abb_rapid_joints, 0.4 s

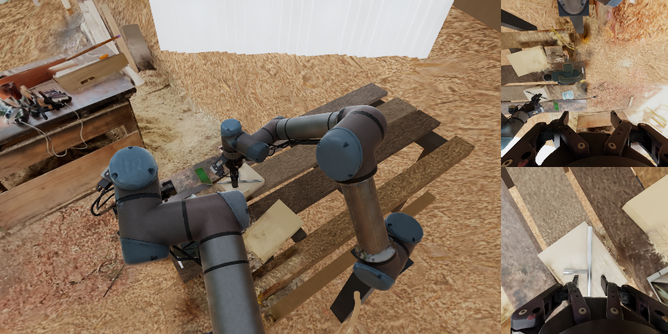R joints 105 -60 94 -124 -90 -46, 578 -10 51, 0 0 -100, -88 48 0, 50. L joints 72 -126 113 -102 -82 -14, 371 362 406, 44 0 -90, 3 100 1, 88. Camera -153 377 1056, 56 -36 -74, -54 -84 0
T_ROB_R: MoveAbsJ [105.4,-59.8,94.4,-124.0,-90.4,-45.7], vmax, fine, tool0;
T_ROB_R: g_MoveTo 49.9;
T_ROB_L: MoveAbsJ [71.7,-125.9,112.9,-101.5,-81.9,-14.2], vmax, fine, tool0;
T_ROB_L: g_MoveTo 87.6;

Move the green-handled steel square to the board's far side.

T_ROB_R: MoveAbsJ [105.4,-61.8,92.4,-120.0,-90.4,-45.7], vmax, fine, tool0;
T_ROB_R: g_MoveTo 87.3;
